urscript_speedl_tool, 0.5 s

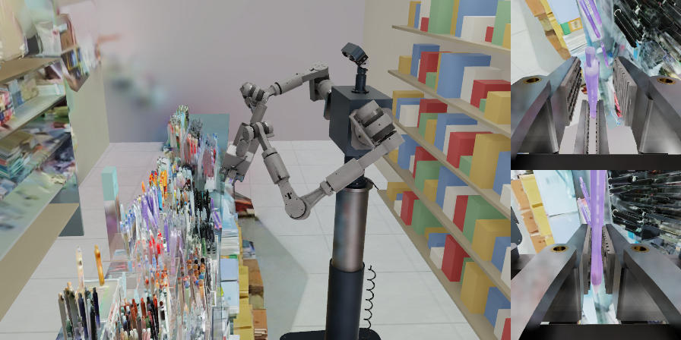R -84 671 1816, -37 93 4, -92 -38 9, 8. L -98 679 1752, -23 75 62, -92 -37 10, 26. Camera 912, 0 34 94, 100 0 0

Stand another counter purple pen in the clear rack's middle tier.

speedl(in_tool([-0.003, -0.003, 0.002, 0.00, 0.00, 0.00]), a=5) # right
rq_move(255) # right
speedl(in_tool([0.000, 0.000, 0.000, 0.00, 0.00, 0.00]), a=5) # left
rq_move(245) # left
